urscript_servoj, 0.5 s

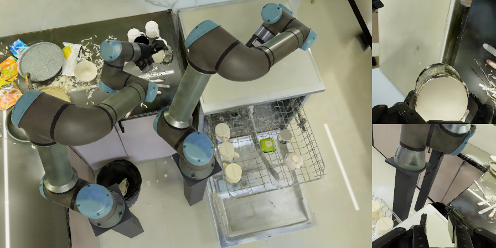R joints 17 -64 90 -61 -88 -18, 252 -526 153, -21 80 -57, 86 42 28, 33. L joints 40 -71 113 -172 -109 -57, 460 -272 182, 13 -66 -74, 5 75 -66, 79. Camera -331 16 1489, 32 -17 -93, -47 -89 0
servoj([0.3052, -1.1116, 1.5646, -1.0683, -1.5331, -0.3056]) # right
rq_move(158) # right
servoj([0.6924, -1.2401, 1.9765, -3.0030, -1.9025, -0.9889]) # left
rq_move(25) # left

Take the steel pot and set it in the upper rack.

servoj([0.3673, -0.9556, 1.3336, -0.7254, -1.3396, -0.1271]) # right
rq_move(159) # right
servoj([0.6645, -1.1119, 1.9853, -3.5129, -2.0755, -1.2316]) # left
rq_move(141) # left
